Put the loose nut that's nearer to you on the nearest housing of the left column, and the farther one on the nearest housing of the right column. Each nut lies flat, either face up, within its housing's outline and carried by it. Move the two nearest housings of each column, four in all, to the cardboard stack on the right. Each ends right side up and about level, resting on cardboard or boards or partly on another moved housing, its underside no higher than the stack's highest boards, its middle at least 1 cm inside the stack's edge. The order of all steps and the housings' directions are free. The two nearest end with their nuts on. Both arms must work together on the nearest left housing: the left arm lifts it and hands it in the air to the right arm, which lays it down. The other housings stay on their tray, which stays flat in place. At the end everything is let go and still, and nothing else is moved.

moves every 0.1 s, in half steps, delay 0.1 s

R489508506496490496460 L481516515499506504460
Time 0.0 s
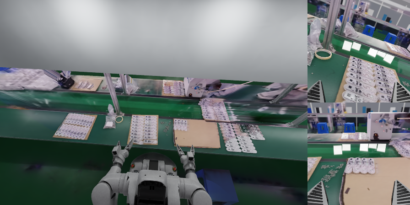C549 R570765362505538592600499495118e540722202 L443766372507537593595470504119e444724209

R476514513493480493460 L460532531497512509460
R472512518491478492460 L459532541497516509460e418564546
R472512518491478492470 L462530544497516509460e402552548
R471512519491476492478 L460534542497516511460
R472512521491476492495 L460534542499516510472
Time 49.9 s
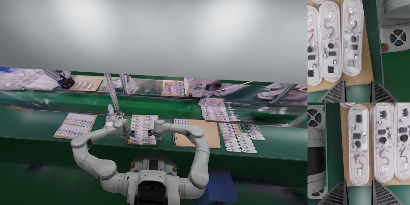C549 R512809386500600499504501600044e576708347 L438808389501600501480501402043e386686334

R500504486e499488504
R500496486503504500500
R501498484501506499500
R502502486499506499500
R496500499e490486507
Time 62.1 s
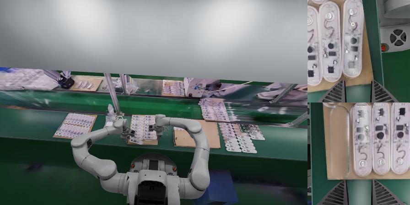C549 R514805395500600498503502600043e574694351 L438808389501600501480501402043e386686334

R496512507
R497510506
R497506506
R497504506
R497502506
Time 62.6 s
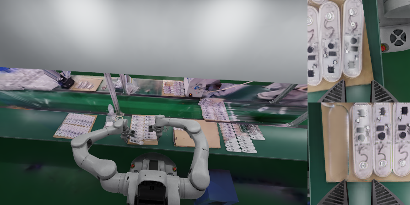C549 R514807395500600498503502600043e573696351 L438808389501600501480501402043e386686334

R499502504
R500502506
R500502506
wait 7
R499506499
R499514499501502499500
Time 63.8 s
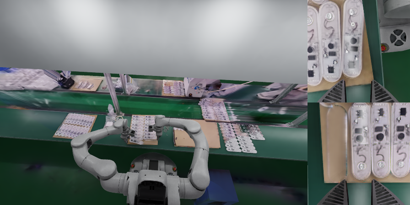C549 R513807396500600499503501600043e573696351 L438808389501600501480501402043e386686334

R499514499
R497510497
R496502496
R494498495
R495498473497506500500
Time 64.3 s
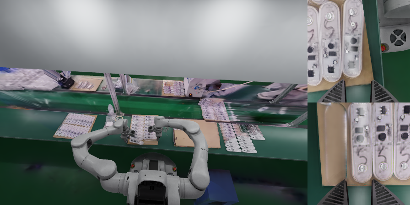C549 R513810396501600500503500600043e572698350 L438808389501600501480501402043e386686334

R494498453499512501500
R498498465500512500500e507498498
R502500480499510499500e497490503
R495494511499508499500
R491494527499508499500
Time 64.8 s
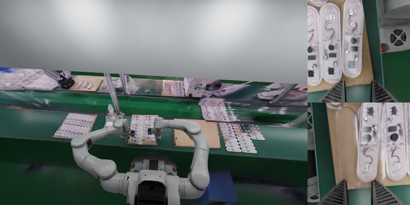C549 R512810390500600499511501599043e572698350 L438808389501600501480501402043e386686334

R474496522500508500500
R459498511500508500500
R459500500500508500500
R465500497500506500500e462490505
R480500495e476482505
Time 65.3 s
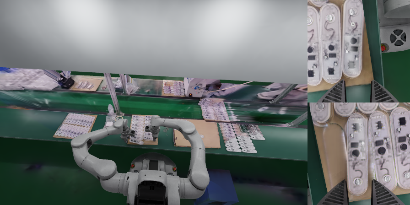C549 R505810394501600500517500599043e564700351 L438808389501600501480501402043e386686334

R500500500
R500500500
R500498500
R500496497
R500494497
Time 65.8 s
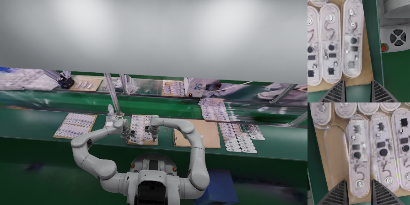C549 R505811394501600500518500598043e563698352 L438808389501600501480501402043e386686334

R500494497
R500496497
hold
hold
hold
R494494500
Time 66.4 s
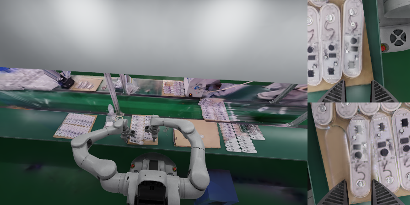C549 R505810393500600499518500598043e563697352 L438808389501600501480501402043e386686334

R487490502497502500500
R487494502
R492502503
R496504502500500500482e493486502
R499504499500500500482e496486502
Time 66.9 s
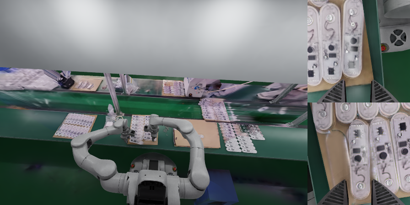C549 R503810393501600498519502598039e561697352 L438808389501600501480501402043e386686334

R495496506503498500490
R496498504501498501491
R496500502500500500491
R506478500
R514454494
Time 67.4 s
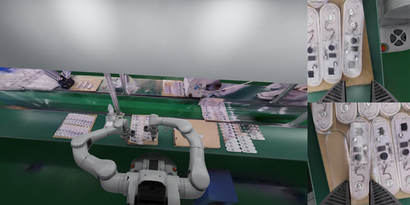C549 R503809394501600499519501598034e561694352 L438808389501600501480501402043e386686334

R527438495
R531434499
R523458502e525454499
R506482503e508474500
R497494506
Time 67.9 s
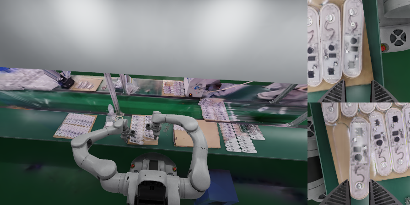C549 R509798392501600498519502598034e567686353 L438808389501600501480501402043e386686334

R496498502
R496498502
R496498502
R496498502
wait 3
R530498498501498501490
R559498495
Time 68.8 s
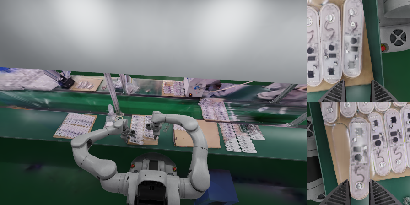C549 R509797392501600498518502598034e568684352 L438808389501600501480501402043e386686334

R578500499500498500490
R579500501
R579500498500496500490
R576500498e553474479
R575498496
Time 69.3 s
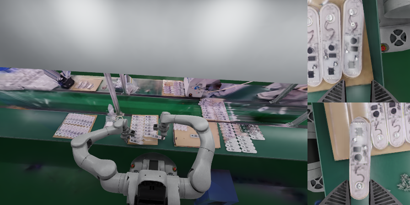C549 R526798391500600498516502599034e583680348 L438808389501600501480501402043e386686334

R574496498501498499490
R574498498
R573498495500496500490
R576498495
R573498495e553500465
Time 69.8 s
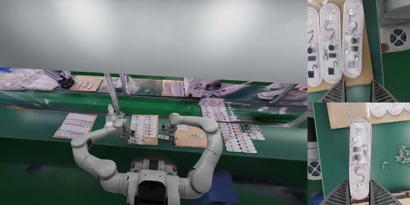C549 R544797390501600499513501599034e595675342 L438808389501600501480501402043e386686334

R572498497500498500490e548504463
R576502492
R573502492500498500490
R573500495
R573498495500496500490
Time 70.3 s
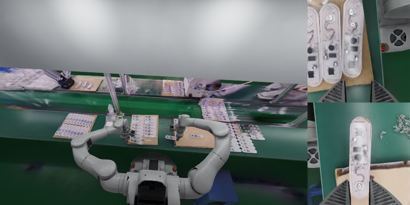C549 R563797390501600499511501599034e607675333 L438808389501600501480501402043e386686334

R572498494
R571498495
R575498496500498500490e534512458
R574498498e531516458
R573502492
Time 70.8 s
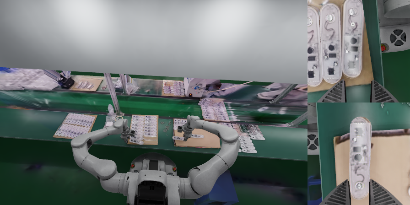C549 R581797389501600499508501600034e615674323 L438808389501600501480501402043e386686334

R578504491500498500490
R575500496
R575500496
R576500495500498500490
R575500494
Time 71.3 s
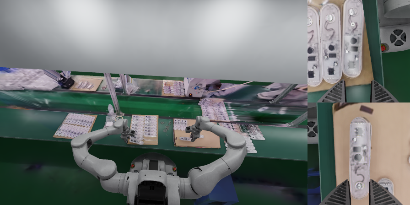C549 R599797387501600499506501600034e620676314 L438808389501600501480501402043e386686334

R573500495500498500490
R576502492
R575502491499498499490e511520477
R568508492e508522483
R554514493500498500490
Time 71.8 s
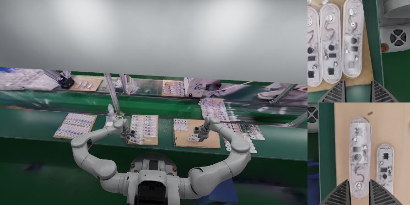C549 R617797387501600499503501600034e623679308 L438808389501600501480501402043e386686334

R544516492
R535512492
R529512492
R518516492
R508520494
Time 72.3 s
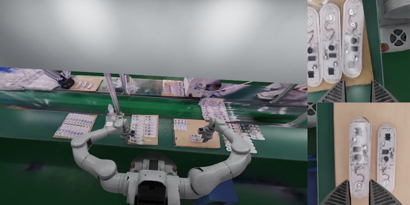C549 R625799386501600499502501600034e624682307 L438808389501600501480501402043e386686334

R504518496
R501516499
R500514500e496498510
R500516500e496498510
R504514498
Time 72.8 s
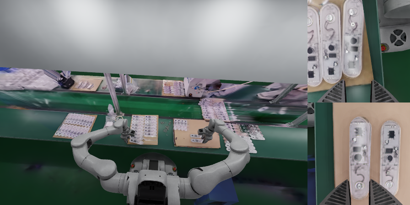C549 R626802386501600499502501600034e623683308 L438808389501600501480501402043e386686334

R503510497497498500514
R503506494497500500511
R501504496500500500509
R500502497
hold
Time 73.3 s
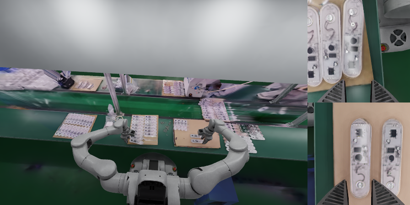C549 R626804386501600499502501600043e623683309 L438808389501600501480501402043e386686334

R504502498
R504502498
hold
hold
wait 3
R490472499499500501512 L499506499
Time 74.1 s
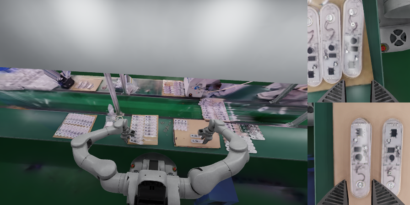C549 R626804385501600499502501600043e623682308 L438808389501600501480501402043e386686334

R479444499500500503512 L499512499
R483454503500500503508 L499512499
R463478504500500506500 L500510497
R438490499502500510500 L501508499e509486511
R425490501500500511500 L501508499e510482512
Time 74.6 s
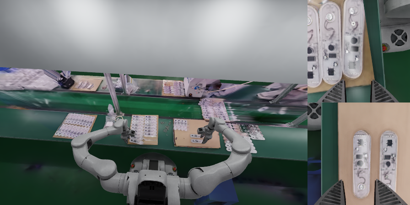C549 R620797385498600498502502600054e624680307 L438810389501600500480500402043e387687335

R424492502502502513500 L509492511
R422492504502500513500 L513494507
R424492502500500511500 L513500498
R425492504502500510500 L507502487500494500500
R422494501503500511500 L501502476500492500500e497488497
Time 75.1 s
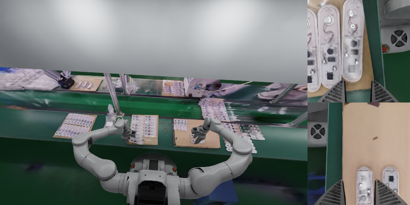C549 R602796384489599498502502600054e624679307 L440810389500600501480501402043e388684336

R424494502502500513500 L496502469497492500500e494486495
R424492502500500511500 L498492487500492500500
R424496499500500511500 L498496496501492501500
R424496499500500511500 L500500497500494500500
R424496499500500511500 L507500507500494500500
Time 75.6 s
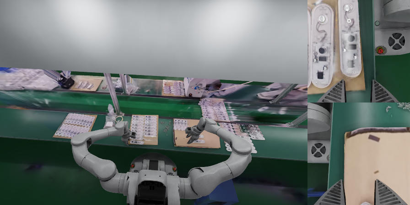C549 R584795384479598500502501600054e623679308 L439810385500600501486501401044e388683336

R422496498500500511500 L512500514500494500500
R424498497500500511500 L515502517500494500500
R424498497500500511500 L521502506500494500500e519494521
R424496497499498513500e496518510 L527504498500494500500e519494521
R425496495499498513500e495520511 L528496502500494500500
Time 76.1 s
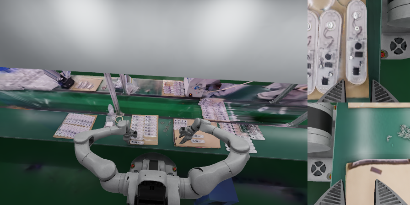C549 R563793385469595501502500600054e622680311 L444811387500600501492501400044e391683340

R426504488497500511500 L527498498
R422500492499500510500 L523502497
R425496495500500511500 L520504494500496500500
R425498495500500511500 L513504495
R422498495500500511500 L505506494
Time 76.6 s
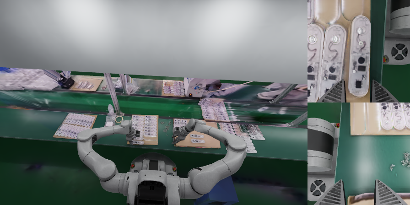C549 R547793383461592501503500600054e621683314 L449810387501600501495501400044e394683342

R423498494499500510500e491522519 L503506494
R423498494497500511500e489526517 L501504496500500500480
R425504487496500513500 L500502497500500500480
R426502491499498513500 L500502497499500501491
R421496494500498511500 L500484497499500501492
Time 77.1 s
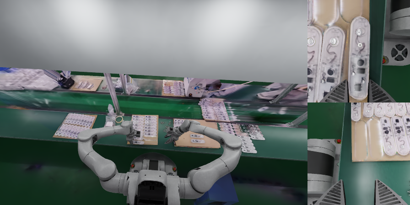C549 R530792383453588501503501600054e618687319 L450811386501600501495501400033e394684343

R416494492500498511500 L500466494500500500492
R419496492500498511500 L501456499
R429498494500500511500e488528516 L524456498
R432496493499500513500e488530513 L548454499
R447502489497500509500 L552462497
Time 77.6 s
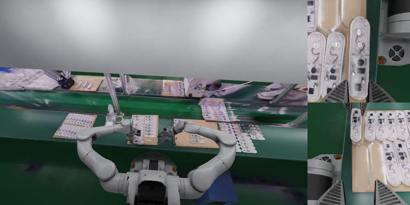C549 R512791383445583502503499600054e615690324 L453802385501600501495501400033e395680343

R470500494 L559480495e542488534
R484496499 L569494494e552498538
R492496500 L568498501
R492496500 L541500497
R493494502 L535504492
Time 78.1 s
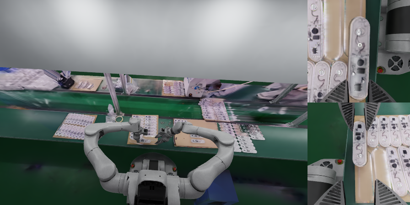C549 R507792381443582502503500600054e614692325 L468798385501600502495502400033e405679350

R494494500 L537502496
R497498500 L537504493
L531504493
L524502495e526492513
L520502497e523486511
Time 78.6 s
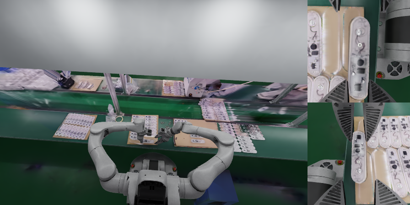C549 R507791381443582501503500600054e613692325 L476799383501600501495501400033e411681354

L516496507
L516498504
L511500500
L508500500
L508502497e514486505
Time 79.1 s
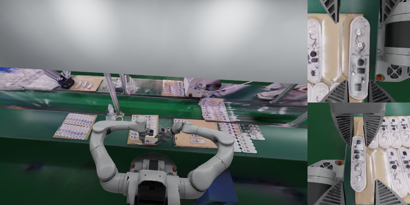C549 R507791382442582502503500600054e613692325 L479799383501600501494501400033e414680356

L511500497e517482505
L509494508
L504496507
hold
hold
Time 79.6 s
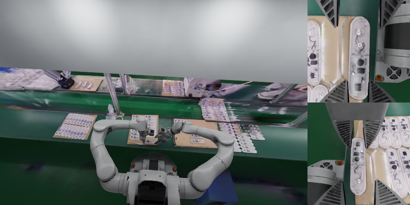C549 R507791381442582502503500600054e613692325 L480799383500600501495501400033e416678356

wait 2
R494508500
R490516502
R489518500
R492514500
R493512502
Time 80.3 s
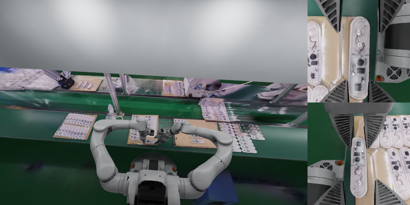C549 R505794381442582501503500600054e612693326 L481799383500600501495501400033e416678356

R492512503
R493512502
R493512502
R494508503
R496504502500498500470
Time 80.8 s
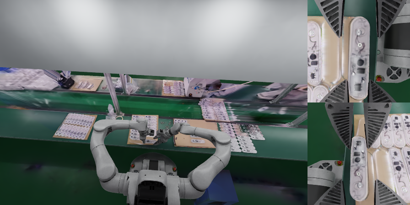C549 R504796381442582501503501600054e611695327 L481799383500600501495501400033e416678356

R499502501500498500470
R500500500500500500485
R500500500500500500492
R500500500500500500492
R500500500500500500492
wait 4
L500500500500500500521
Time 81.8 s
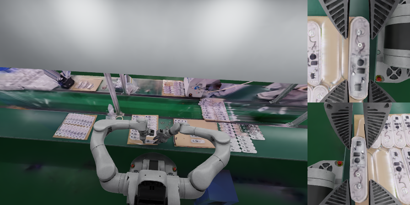C549 R503797382442582501502501600034e611695328 L481799383500600501495501400033e416678356

L500500500500500500521
L500500500500500500514
hold
hold
hold
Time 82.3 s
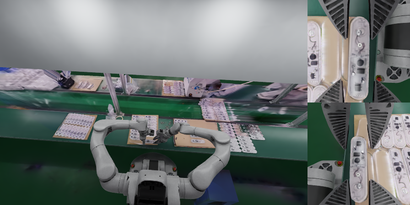C549 R503797382442582501502501600034e611695327 L481799383500600501495501400052e416677356

hold
R529500508 L479492502
R558500514 L456484505
R574502521 L449478513
R576500522 L443488523500502500500e467458477
R576500522 L436500530500506500500e470462477
R574500521e519512468 L439498539504506498500
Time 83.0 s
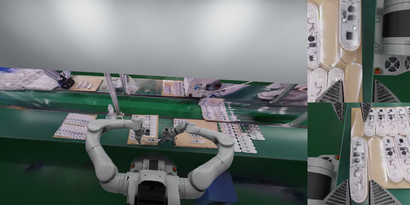C549 R517796385442581500502501600034e615695322 L469798384500600499493499400052e409672352

R574500518e518514470 L437502537504506498496
R574504515 L436508533501506499500
R573502516 L436506533
R573500519 L436506533500504500500
R574502518 L433508533500506500500
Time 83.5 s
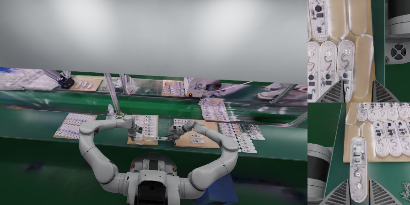C549 R535796390442581501502501600034e618697316 L453800392500600500487500401048e401669347

R573502516 L434510532501506499500
R573502516 L446522526501504499500
R574502518e503518489 L454536520500504500500
R573502519e500520492 L461544512
R574510509 L476528505
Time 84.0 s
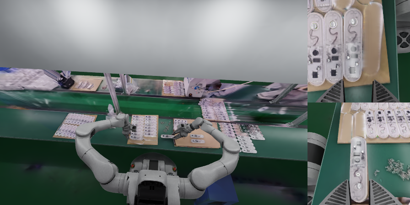C549 R552795395442581501502500600034e619699315 L440805398501600500482500402048e397670344

R574506512 L490512502
R571500518 L497504503
R568500518
R568500518
R567502516
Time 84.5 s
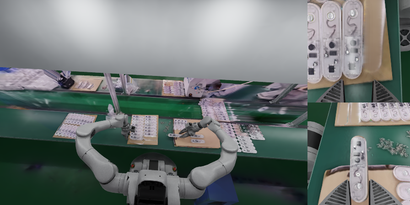C549 R571796398442582501502501600034e617702316 L438808398500600500483500402048e397672344

R560508515
R548510513
R540512510
R531510508
R523510505e482512516
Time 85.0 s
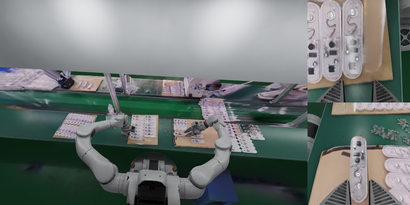C549 R584796402442581501503501600034e612708322 L437808399500600500482500402048e397672344

R513516501
R503510506
R499510504
R501510501
R503512500
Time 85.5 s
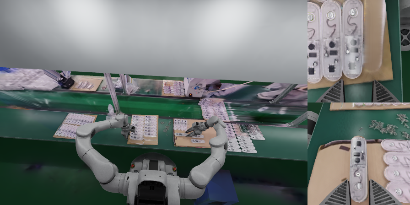C549 R586800402442582501503500600034e609710325 L437808399500600500482500402048e397672344

R501514499
R501514499
R501510499
R501504499499500501514
R501502499499500501512
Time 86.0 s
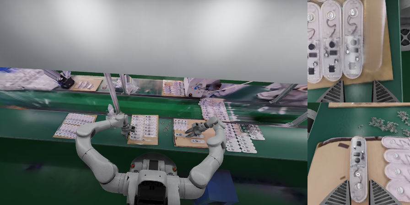C549 R586802402442582502503500600035e607712326 L437808399500600500482500402048e397672344

R501500499500500500508
hold
hold
hold
hold
